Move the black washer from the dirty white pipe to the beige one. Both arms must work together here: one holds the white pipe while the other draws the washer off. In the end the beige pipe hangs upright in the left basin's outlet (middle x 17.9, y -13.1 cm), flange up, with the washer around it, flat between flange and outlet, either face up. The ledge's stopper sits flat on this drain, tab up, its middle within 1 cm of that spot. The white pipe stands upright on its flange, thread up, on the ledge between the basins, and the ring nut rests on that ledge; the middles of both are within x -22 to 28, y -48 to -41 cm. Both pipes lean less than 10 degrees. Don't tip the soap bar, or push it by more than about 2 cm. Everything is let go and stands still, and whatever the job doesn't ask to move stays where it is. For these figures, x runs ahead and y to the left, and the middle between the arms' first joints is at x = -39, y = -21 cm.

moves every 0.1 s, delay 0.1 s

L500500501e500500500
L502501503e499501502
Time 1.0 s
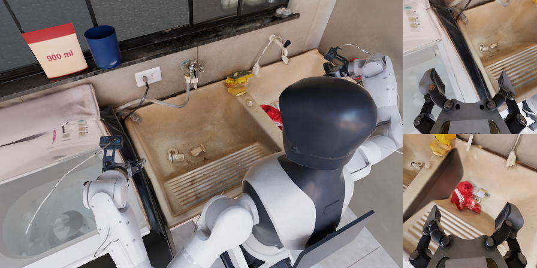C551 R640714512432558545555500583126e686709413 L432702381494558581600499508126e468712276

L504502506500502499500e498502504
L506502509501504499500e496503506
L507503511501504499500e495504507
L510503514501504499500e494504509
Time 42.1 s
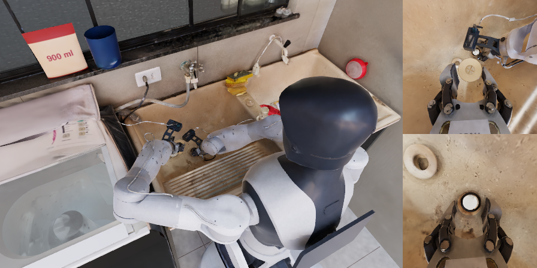C551 R490812467457581541565496576059e580713429 L472766447528567569592502460054e447686335

R512466492e522473522
R514464491
R522462500
R530461507
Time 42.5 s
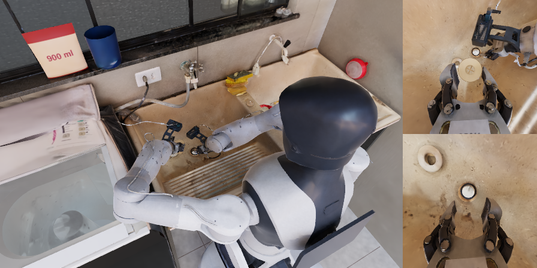C551 R496800464458581541565496576060e589703436 L472766447528567569592502460054e447686335

R535460513501500500495
R535460513501500501495
R536461514501500501494
R537462514
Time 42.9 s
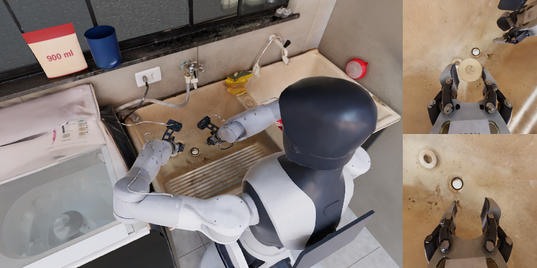C551 R511786468457581541565496576055e604689443 L472766447528567569592502460054e447686335

R537462513
R537461514
R522476509
R506490504
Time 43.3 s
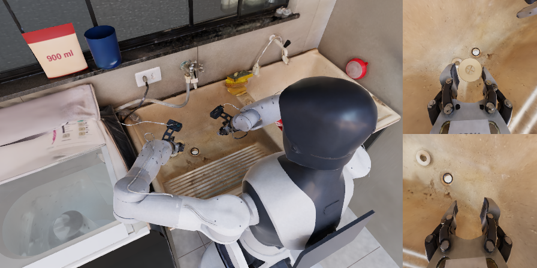C551 R525772473457581541565496576053e618678444 L472766447528567569592502460054e447686335

R499499499
hold
R499498500
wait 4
L501506505e501503507
L507520519499500501500e505511525
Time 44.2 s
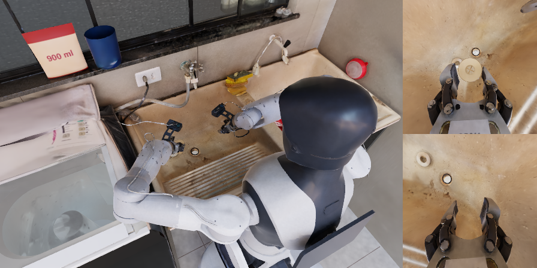C551 R526771473457580541565496576053e620677443 L472766447528567569592502460054e448687337

L518539534e512524544
L533550542e520536554
L542555541e526542552
L544549533e528540542
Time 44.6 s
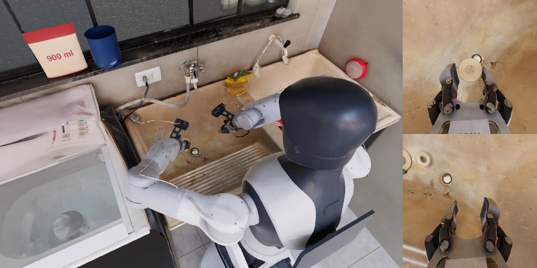C551 R526771473457580541565496576053e620677443 L481781462527568568592503461054e453695351

L532533520500500498500e521528525
L513514508e509512510
L501504501
hold
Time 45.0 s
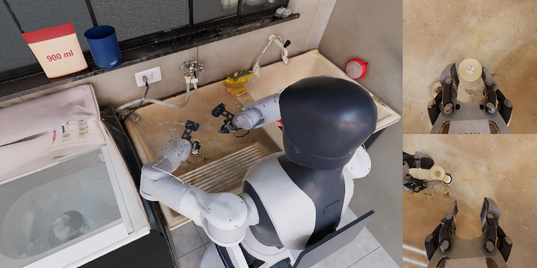C551 R526771473457580541565496576053e620677443 L491792469529567568592501460054e460705362

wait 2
R503492502499499499500 L499506500
R506483505498499499500 L498510499
R508478508499499499500 L499514498
R510479508499499498500 L499514498
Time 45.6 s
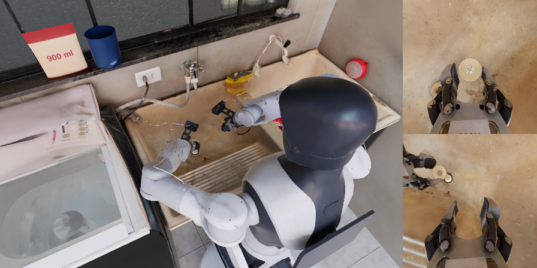C551 R527767474457581539564496577053e622674442 L490794469528567569592501461054e461706362

R509480507498498498500 L500515498
R509479508 L500516499
R510478509499499499500 L501521499498501501500
R509479507 L501524499497500501500
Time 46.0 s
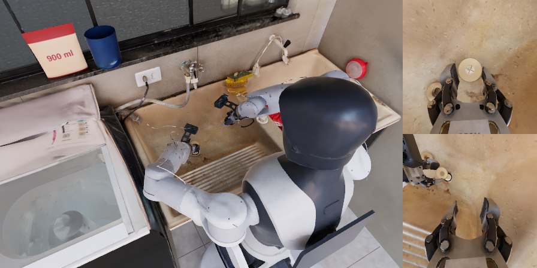C551 R531758476458583536561497579053e626669440 L490799469528567569592501461054e463710363

R509479508499499499500 L501525499
R509479508498499498500 L501524499498500501500
R509479509498499499500 L501519499
R509478509499499499500 L502513499
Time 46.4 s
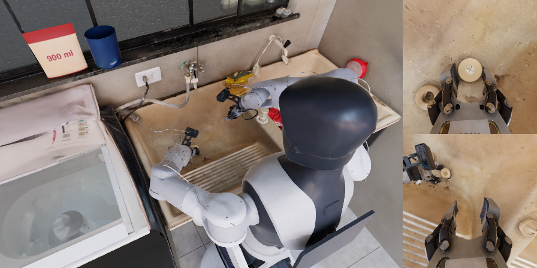C551 R534749478459585532559498581053e630664438 L490809469527569567592501461054e467715366

R512480509499499499500 L501507499
R512480509499499499500 L501504499
R514482510 L501501499500501500514
R514482510499499499500 L501501499
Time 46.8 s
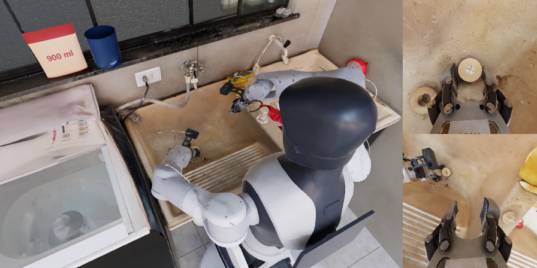C551 R538742481460586530557498582053e633661436 L490810469527569567592501461056e468716367

R516484509 L501501499499501500510
R517485510499500499500
R518486509 L498487499498497501500
R518486510499500500500 L494474498497494501500
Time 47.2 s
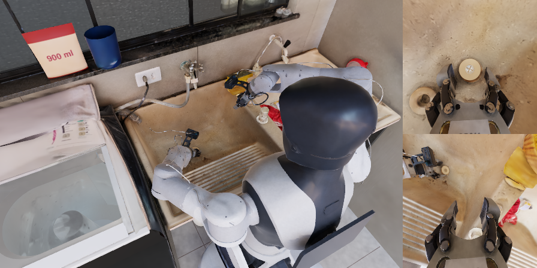C551 R544736483461588528556498583053e638659434 L490810468527570566592501461067e468715366

R518487510499499499500 L489472499496489501500
R519487510 L486480498494486501500
R518488510499500500500 L487485497494485501505
R519490509 L485484498494484501505
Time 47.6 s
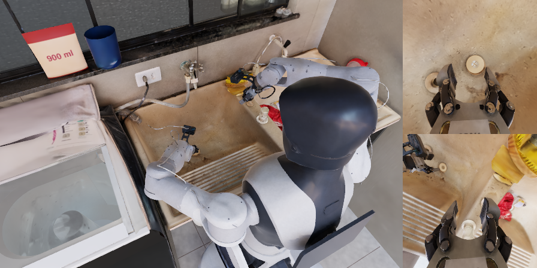C551 R551730487462588527554498584053e642658432 L485802467513576563598501478068e463709364

R518497509499500499500 L485484497493484501500
R516504508 L485484498493485501500
R513509506 L485484498493485501500
R511512505 L484485498494484502500
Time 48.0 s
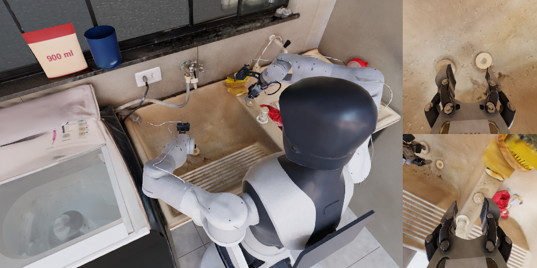C551 R557729490462589526554498584053e646659432 L477798465497583556600503502072e462705364

R509513503 L485486498494484502505
R510514503 L487488498493485501505
R509514503 L482499498493485501500
R508513503 L481508498495486502500
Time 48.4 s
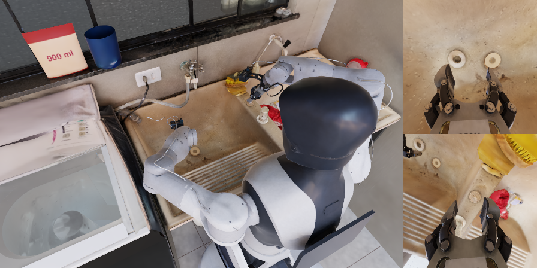C551 R560734491462589526554498584053e648661432 L470794463482588544597507525076e463702367

R506510501 L487510497496490501500
R505507501 L492511498497494500500
R504506501 L492510499498495500500
R504506501 L493511498498496500500
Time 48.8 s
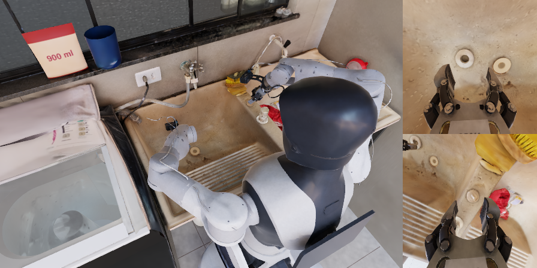C551 R562736492462589526554498584053e649662432 L465798462475590537592510537077e466704370

R504505500 L495509498498497500500
R503505500 L496507498499497500500
R502504501 L496506499499497500500
R502504500 L497505499
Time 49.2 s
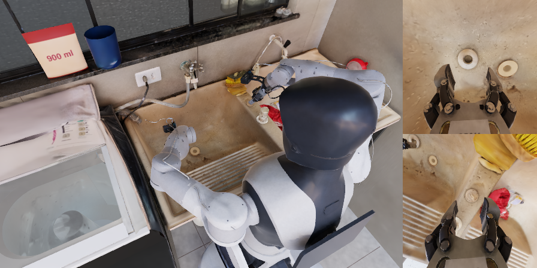C551 R563738492462589526554498584053e650662432 L462801461473590534590512541077e468706371

R503503501 L498504499499498500500
R503503501 L498505499
R503504500 L498505500499499499500
R502503500 L499504499
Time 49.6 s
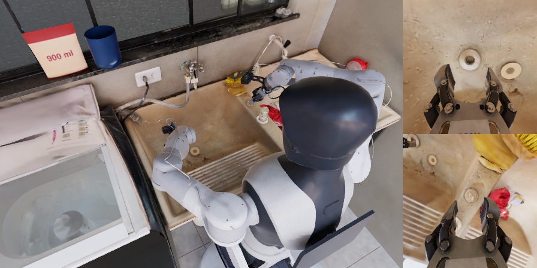C551 R563738493462589526554498584053e650663433 L461803461472591532589512543077e469707371

R502503500
R501502500
R501502500
R501502500
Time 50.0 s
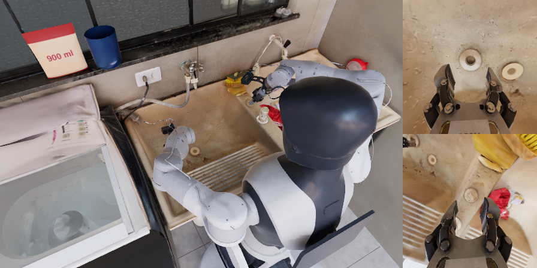C551 R564739493462589526554499584053e650663433 L460803461472591532589512543077e469708372

hold
hold
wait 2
R497510504 L497511504500499500500
R493520508 L493523508
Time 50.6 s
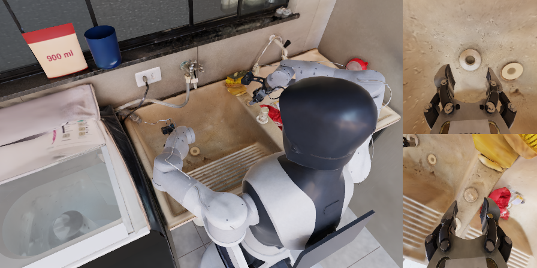C551 R563740493462589526554499584053e649663433 L460804461473591532589512544077e470709372

R494519505 L494521506
R496512502 L494513503
R498504502500500500494 L496504502500499501494
R499501501500500500494 L498501500500500501494
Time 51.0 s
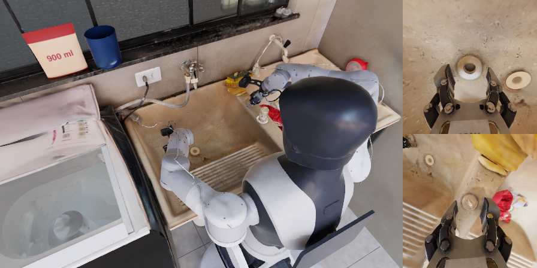C551 R562746495462589525554499584052e647665435 L459811463473591531589512544076e475713375

R499500500500500500488 L499500500500500501488
R499500500500500500488 L499500500500500501488
R499500500500500500488 L499500500500500501488
R499499500500500500488 L499500500500500500488
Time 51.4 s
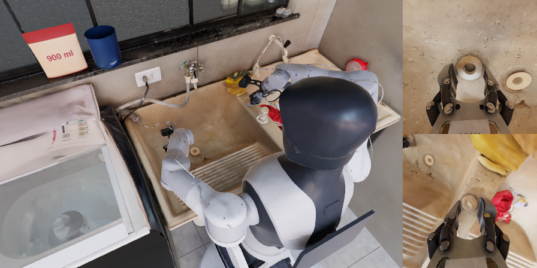C551 R562746495462589525554499584037e647666435 L459811463472591531589512544061e476714375

R499499500500500500488 L499500501500500500488
R500500500500500500488 L499500501500500500488
R500500500500500500494 L501500500500500500494
R500500499500500500494 L500500499500500500494
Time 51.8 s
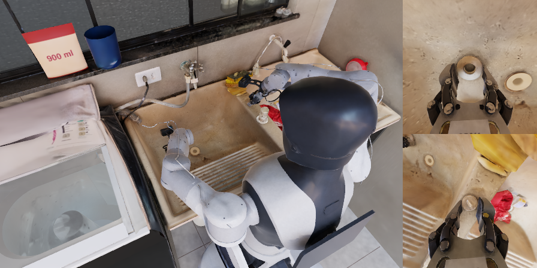C551 R561746495462589525554499584032e646665435 L458811463472591531589512545057e475713375

R500491499500500500494 L500491498500500500494
R500483500500500500504 L500481498500500500504
R498473504 L508475500
R497469506 L516475500
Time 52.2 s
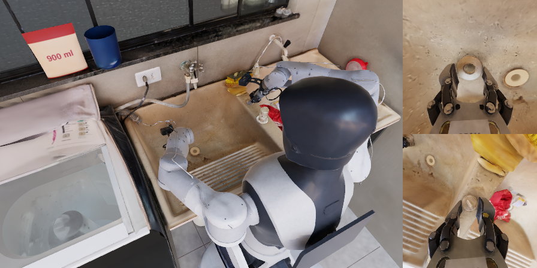C551 R562742495462589525554500584032e646664435 L459807462472591531589512545057e473711374

R495465509 L523477499
R494464511 L525478500
R496477508 L516487501
R499492504 L506495501
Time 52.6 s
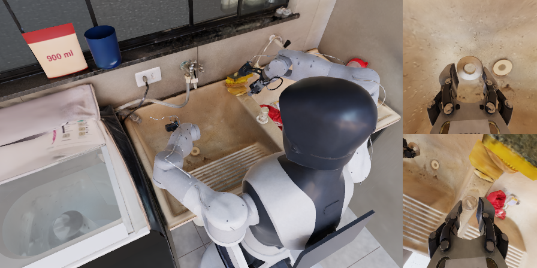C551 R560729498462589525554499584032e644661433 L467799462472591531589513544057e470706373

L499499500
hold
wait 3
L520486498500505500500
L540473496500511499500
